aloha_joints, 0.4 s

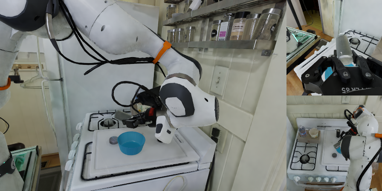R joints -15 29 -13 -100 39 70 27, 462 -41 204, -41 81 -42, 90 44 -1, 42. Camera 246 -548 498, 46 83 -32, 88 -46 6
[-0.258, 0.510, -0.226, -1.742, 0.685, 1.218, 0.467, 0.49]

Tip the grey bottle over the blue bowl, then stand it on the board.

[-0.234, 0.457, -0.230, -1.790, 0.661, 1.284, 0.474, 0.03]
